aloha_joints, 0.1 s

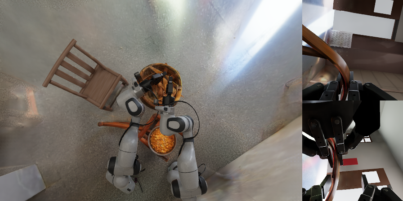R joints -24 0 33 -91 -123 164 33, 748 -119 724, 99 -7 12, -13 -3 99, 60. L joints -33 24 26 -67 -102 132 -8, 781 -87 705, 54 -84 4, 9 11 99, 15. Camera 494 -27 1722, 11 2 -99, 1 -100 -2
[-0.575, 0.420, 0.453, -1.174, -1.789, 2.296, -0.139, 0.17, -0.419, 0.004, 0.584, -1.592, -2.142, 2.866, 0.583, 0.68]

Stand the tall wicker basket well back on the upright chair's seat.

[-0.572, 0.420, 0.452, -1.163, -1.794, 2.291, -0.145, 0.00, -0.421, 0.005, 0.581, -1.598, -2.137, 2.872, 0.581, 0.68]
